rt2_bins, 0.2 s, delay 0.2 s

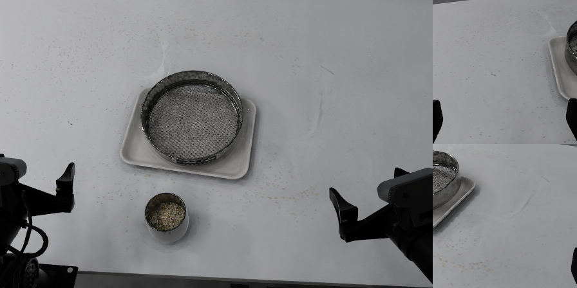R 181 -216 152, 81 33 -48, 39 -92 2, 104. L 172 306 144, 90 4 -43, -1 -100 -9, 105. Camera -97 -5 726, 50 4 -87, 9 -100 0

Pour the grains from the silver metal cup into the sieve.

0 127 147 123 129 131 146 2 128 128 128 128 128 128 0
